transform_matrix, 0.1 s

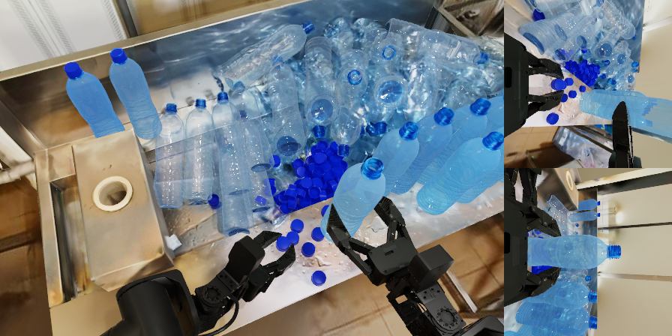R 515 -58 184, 71 69 -11, 70 -72 -1, 72. L 433 30 46, 82 -32 -48, -37 -93 1, 31. Camera 172 2 797, 47 19 -86, 38 -93 0
right matrix: 0.085 0.696 0.713 0.515 0.072 -0.718 0.692 -0.058 0.994 -0.008 -0.112 0.184; gripper: 0.072
left matrix: 0.449 -0.366 0.816 0.433 -0.171 -0.931 -0.323 0.030 0.877 0.005 -0.480 0.046; gripper: 0.031

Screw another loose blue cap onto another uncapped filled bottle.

right matrix: 0.078 0.695 0.714 0.517 0.068 -0.719 0.692 -0.058 0.995 -0.005 -0.103 0.188; gripper: 0.031
left matrix: 0.393 -0.399 0.828 0.435 -0.172 -0.917 -0.360 0.028 0.903 -0.001 -0.429 0.105; gripper: 0.000
